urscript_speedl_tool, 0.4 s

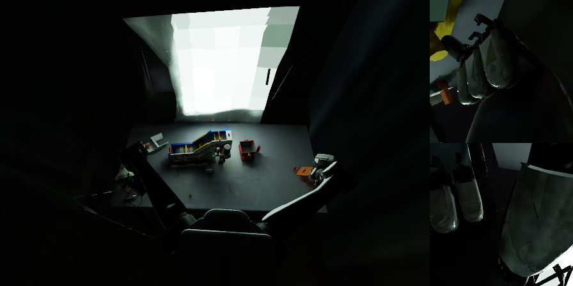R 586 1118 529, -9 99 8, -64 1 -76, 87, tips 26 127 75, 26 15 83, 27 73 8, 43 70 -3, 56 69 -17. L -432 1195 499, 20 87 46, -93 1 38, 17, tips 27 -90 78, 28 -47 80, 22 -72 16, 38 -71 6, 54 -70 -5. Camera 1221, 1 84 54, 100 -2 0

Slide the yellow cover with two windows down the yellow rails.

speedl(in_tool([0.000, 0.000, 0.000, 0.00, 0.00, 0.00]), a=5) # right
rq_move(7) # right
set_thumb([0.000, 0.000, 0.000]) # right
set_index([0.000, 0.000, 0.000]) # right
set_middle([0.000, 0.000, 0.000]) # right
set_ring([0.000, 0.000, 0.000]) # right
set_little([0.000, 0.000, 0.000]) # right
speedl(in_tool([-0.153, -0.082, -0.052, 0.26, -0.20, 0.19]), a=5) # left
rq_move(255) # left
set_thumb([0.000, 0.000, 0.000]) # left
set_index([0.000, 0.000, 0.000]) # left
set_middle([0.000, 0.000, 0.000]) # left
set_ring([0.000, 0.000, 0.000]) # left
set_little([0.000, 0.000, 0.000]) # left
